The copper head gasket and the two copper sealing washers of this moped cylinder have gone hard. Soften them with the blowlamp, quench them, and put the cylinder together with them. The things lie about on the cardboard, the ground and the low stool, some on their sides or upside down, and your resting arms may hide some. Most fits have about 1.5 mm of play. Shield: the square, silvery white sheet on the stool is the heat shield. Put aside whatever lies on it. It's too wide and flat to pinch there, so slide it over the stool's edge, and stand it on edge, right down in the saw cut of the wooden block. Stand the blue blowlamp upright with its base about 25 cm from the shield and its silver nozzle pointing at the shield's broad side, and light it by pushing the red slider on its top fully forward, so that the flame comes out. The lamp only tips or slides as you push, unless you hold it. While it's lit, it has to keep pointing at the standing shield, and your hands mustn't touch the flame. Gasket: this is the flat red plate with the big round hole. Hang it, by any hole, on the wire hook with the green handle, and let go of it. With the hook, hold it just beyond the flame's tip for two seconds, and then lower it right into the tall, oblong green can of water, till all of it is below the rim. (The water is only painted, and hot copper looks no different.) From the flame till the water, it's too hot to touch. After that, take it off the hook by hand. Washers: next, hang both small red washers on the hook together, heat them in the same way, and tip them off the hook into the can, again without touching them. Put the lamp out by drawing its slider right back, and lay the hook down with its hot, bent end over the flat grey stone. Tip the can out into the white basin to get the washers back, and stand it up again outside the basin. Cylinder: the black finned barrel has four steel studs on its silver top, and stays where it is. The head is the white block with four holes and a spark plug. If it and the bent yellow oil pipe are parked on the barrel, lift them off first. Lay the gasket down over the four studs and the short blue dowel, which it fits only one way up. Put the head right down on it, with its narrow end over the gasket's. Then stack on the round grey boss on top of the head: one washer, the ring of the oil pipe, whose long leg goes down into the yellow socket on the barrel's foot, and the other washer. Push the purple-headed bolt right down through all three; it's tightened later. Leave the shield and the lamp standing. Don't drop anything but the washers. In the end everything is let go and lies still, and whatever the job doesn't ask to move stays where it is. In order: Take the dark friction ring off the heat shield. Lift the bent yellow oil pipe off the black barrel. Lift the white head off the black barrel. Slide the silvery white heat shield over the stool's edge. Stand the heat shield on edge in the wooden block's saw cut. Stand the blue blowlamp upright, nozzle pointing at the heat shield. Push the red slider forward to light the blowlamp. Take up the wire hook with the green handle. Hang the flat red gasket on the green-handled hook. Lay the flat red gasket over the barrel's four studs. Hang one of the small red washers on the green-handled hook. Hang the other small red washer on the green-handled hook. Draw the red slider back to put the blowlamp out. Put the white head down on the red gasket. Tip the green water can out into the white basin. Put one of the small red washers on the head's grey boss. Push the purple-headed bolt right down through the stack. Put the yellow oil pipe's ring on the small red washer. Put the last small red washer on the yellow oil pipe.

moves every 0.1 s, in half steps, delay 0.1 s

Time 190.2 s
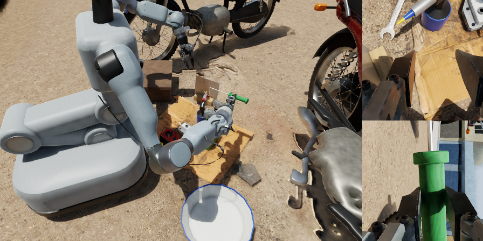C546 R579691484546512588497401515022e491651353 L518695561533584458420501440037e410601591

R531490423498484489490
R531494423497482488490
R527506432497482488490
R527516439496484491490
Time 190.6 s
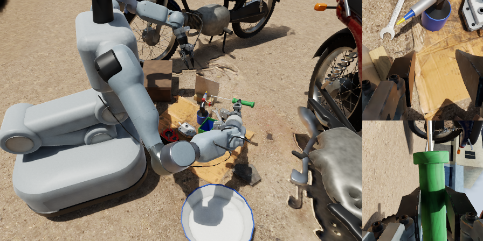C546 R583689470533509594486402514022e494646349 L518695561533584458420501440037e410601591

R521522452497488492490
R521522462498490494490
R513538472499490496490
R516552473498492494490
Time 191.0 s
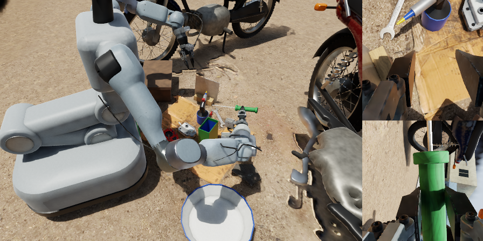C546 R585695463523508597480403513022e498646353 L518695561533584458420501440037e410601591

R511564483
R511562491e521510532
R495522508493498486490e514490503
R485484517487494473490
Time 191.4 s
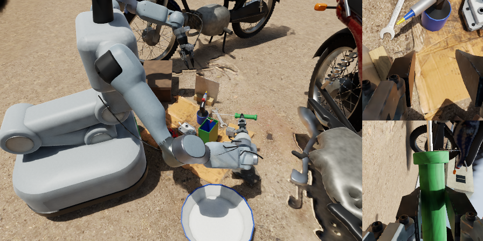C546 R584706462521510597475404515022e501647357 L518695561533584458420501440037e410601591

R478452524489492469490
R471448529489490469490
R465450530489488469490
R462452530488490467490
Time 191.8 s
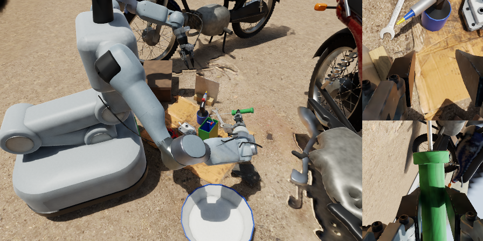C546 R579698466518515597454414521022e501642351 L518695561533584458420501440037e410601591

R460456531490490466490
R455460530491490468490
R460470526491492475490
R464476521493492478490
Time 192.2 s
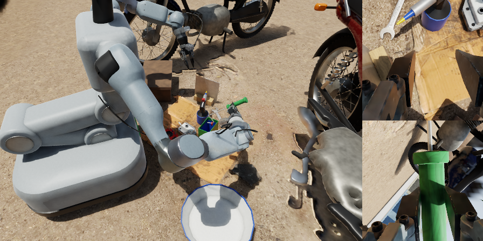C546 R571691472516519597435428525022e499637346 L518695561533584458420501440037e410601591

R464478521492492477490
R461480521491494475490
R453478526491492472490
R445482529489490469490
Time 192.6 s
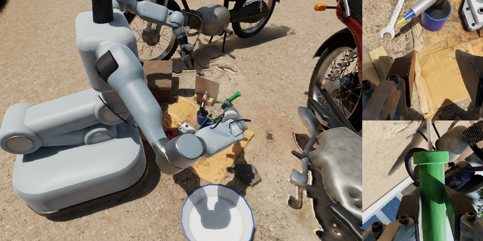C546 R564688476514523596422443525022e498633343 L518695561533584458420501440037e410601591

R442486528489490469490
R443488526490490471490
R463492517493494483490
R470494512496496486490
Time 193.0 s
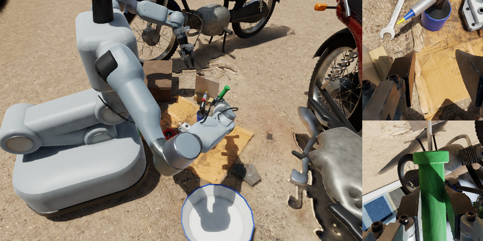C546 R554687481513528595411461524022e497631341 L518695561533584458420501440037e410601591

R472500511493496483490
R467500512495494484490
R473498510497496488490
R483498507498498489490
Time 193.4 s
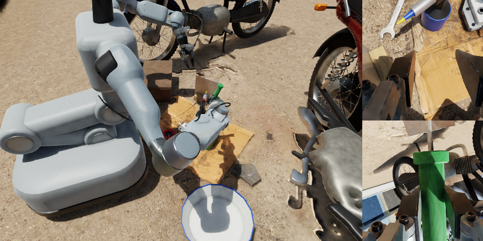C546 R548687483514530594407472523022e496630340 L518695561533584458420501440037e410601591

R484500505496498491490
R487500506497498492490
R487498506497498492490
R489500505497498492490
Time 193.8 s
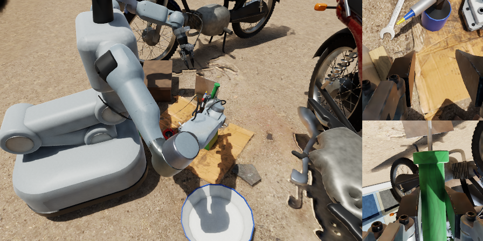C546 R545688485514532594405478522022e496630340 L518695561533584458420501440037e410601591

R486498504497498492490
R494498502
R497496499
hold
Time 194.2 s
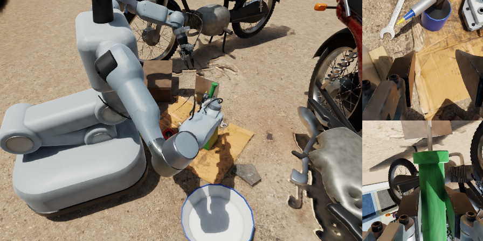C546 R544688485514533593404481521022e496629339 L518695561533584458420501440037e410601591

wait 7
R502472499499500498490
R502442496495498496490
R507446488487496484490
R508466480478494474490
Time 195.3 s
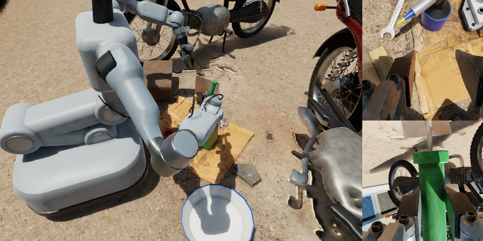C546 R544681483515537592403487521022e496625337 L518695561533584458420501440037e410601591

R502494475474494474490
R504500476475494476490
R502514475473494477490
R505518471472492475490
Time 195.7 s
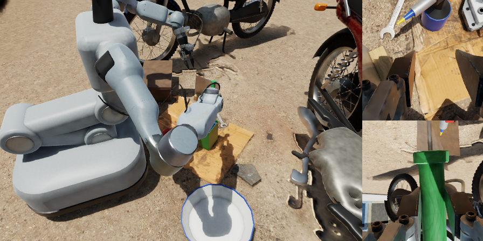C546 R545683477519552583402509517022e496620335 L518695561533584458420501440037e410601591

R504530466473490477490
R505538463471490478490
R504550459471490481490
R503550460471488481490
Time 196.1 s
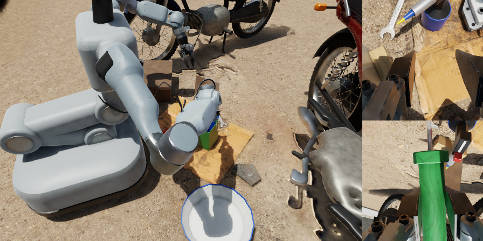C546 R546691470523565573404528506022e496618335 L518695561533584458420501440037e410601591

R505554456469488482490
R504554459470488484490
R504554462470486484490
R505556461470486484490
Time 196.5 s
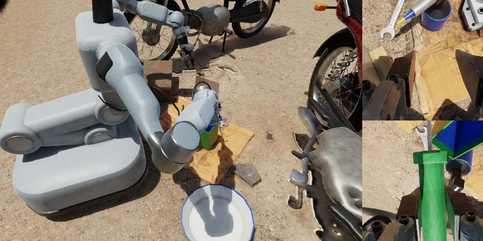C546 R547702460527576559409540488022e499617336 L518695561533584458420501440037e410601591

R507558460470486486490
R506560458469486489490e554452527
R510558457468484488490
R513556454468482488490
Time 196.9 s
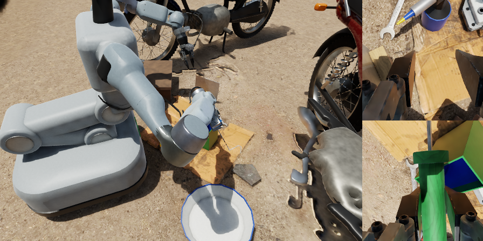C546 R548714452528585544416544470022e507612341 L518695561533584458420501440037e410601591

R513558454469482489490
R514558452469484489490
R514560452467484490490
R513560454468482492490e560464578
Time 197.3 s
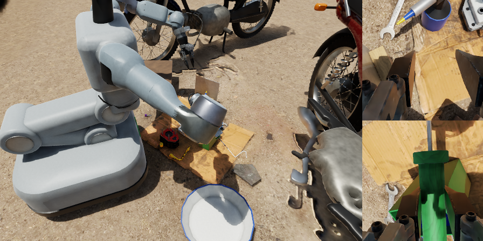C546 R548727444529591529424541450022e519603353 L518695561533584458420501440037e412602591

R515560454468482492490e558472584 L515514486492496510462
R517560453467482493490 L530528473486490519462
R515560457466482496490 L537540469484486523475
R514562460466482496490 L535542473482484524494
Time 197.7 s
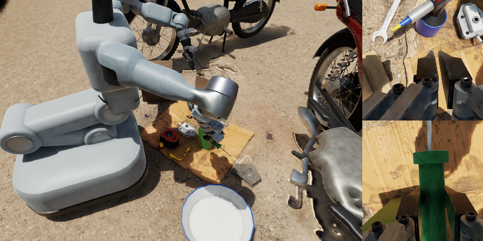C546 R549739436530595513433530432022e530600370 L523699556527584452424488436000e421605590

R513562461466482496490e539502615 L536544474481484526500
R511564462466480499490e535508623 L537544476483486525500
R516564466468480499490 L537542476482486524500
R516566470473484499490 L537542476482484524500
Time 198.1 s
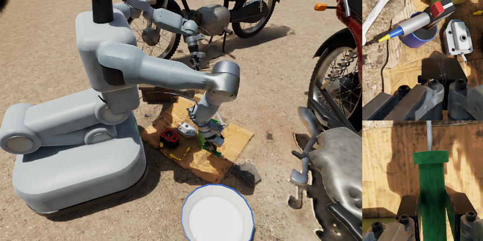C546 R551752430530595495444513418022e536601391 L531706548517580442434466433000e436611587

R508542480484492498490e505516578 L521530491491488515500
R507536488489496498490e502512573 L517526493492490513500
R514536488489494498490 L521524489488490515500
R510540489492496498490 L523528480491492515500
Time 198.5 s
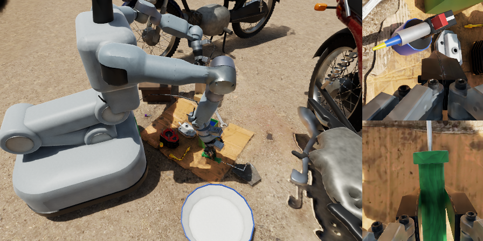C546 R551761428530595488448505414022e537606405 L536711544513576437444453432000e447616582

R505526490494498499490e497512550 L513518494495494510500
R505520497e496504555 L511514498495494508500
R513516498 L511516495495494508500
R514518496 L510516489494494509500e531500482
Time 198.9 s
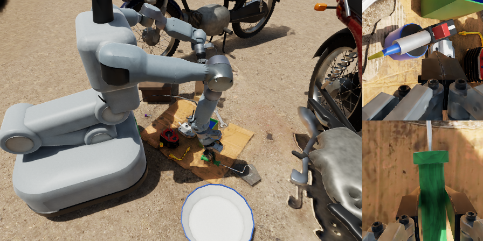C546 R551766427530594486449504414022e536609413 L539714542510575434450447432000e454619578

R505518497e495512529 L507512493495496508500e528496484
R504514499e495508532 L504514502499498506500
R508512497 L509508499496496505500
R507514496 L507510496496496505500
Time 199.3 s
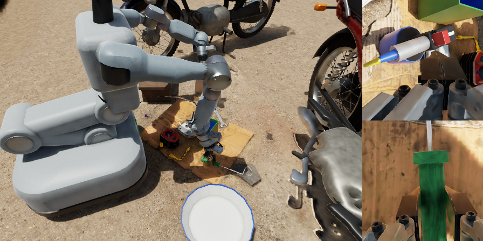C546 R551770426530594486449503414022e535612417 L541715540509572432454442433000e459619574

R504514499497498499490 L507510496496496505500
R506506501 L502508499e515496490
R507500500 L499506503e508492497
R506500498 L497504507
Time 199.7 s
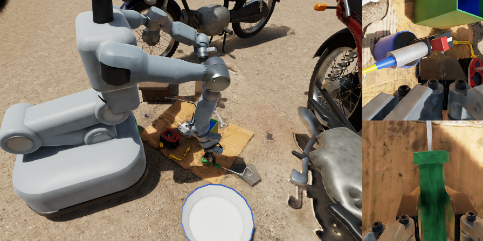C546 R551772426530594485450502414022e535613418 L542717539508571430456440433000e462620572

R506500498
R504498499
R504498499
R504498499
R504498499
R504498499
R504498499
R506498501
R504500502
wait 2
R502502499
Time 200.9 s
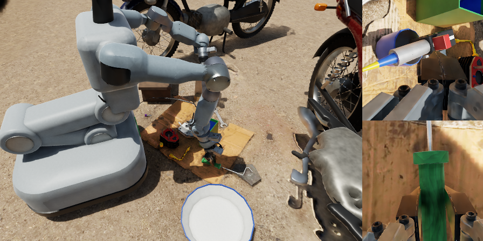C546 R552771426531594485450503413022e535614418 L542716539508571430456440433000e462620572

R502506499
R500510500
R498510501
R499510503
R499510503
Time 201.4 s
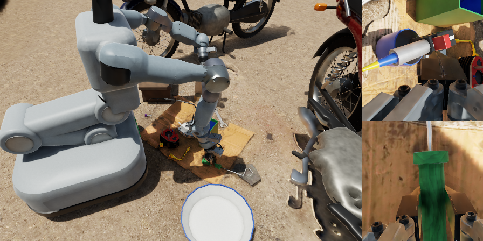C546 R552773426531594485450502413022e534615418 L542716539508571430456440433000e462620572

R498510501
R498508501
R498510501
R499510503
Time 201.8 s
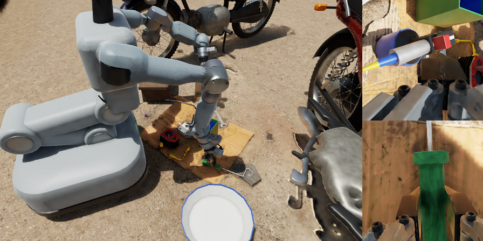C546 R552775426531594485450502413022e534616418 L542716539508571430456440433000e462620572

R499510503
R499510503
R500500500
R500500500
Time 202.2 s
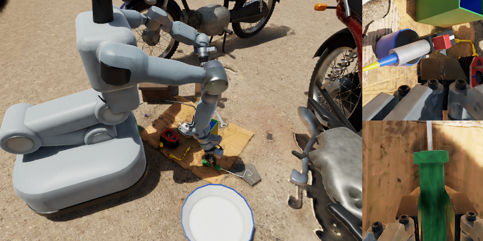C546 R552775426531594484450502414022e534617419 L542716539508571430456440433000e462620572

R500500500
R499500498
hold
R499500498500500500528
R499500498500500500528
R499500498500500500524
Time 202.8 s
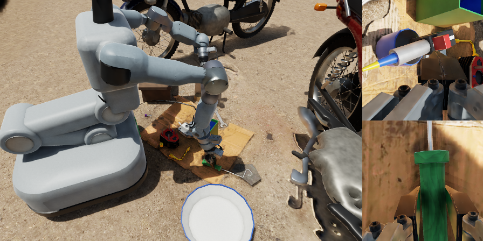C546 R552775426531594485450502413040e534617418 L542716539508571430456440433000e462620572

R499500498500500500508
hold
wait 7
R488466508
R478432514
